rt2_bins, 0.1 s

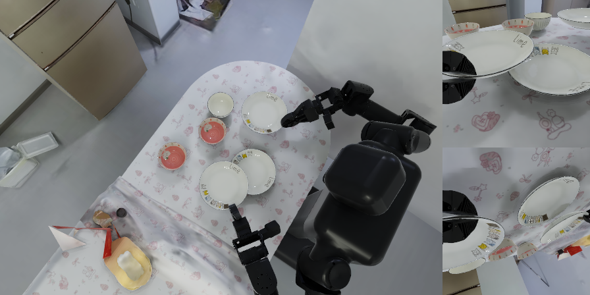R 315 -231 85, 54 70 -46, 64 0 77, 5. L 308 197 78, 62 -45 -64, -52 38 -77, 5. Camera 285 313 1278, 16 -24 -96, -84 -55 0

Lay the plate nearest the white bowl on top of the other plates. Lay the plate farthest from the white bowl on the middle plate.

0 128 128 128 128 128 128 255 124 119 128 128 127 114 255
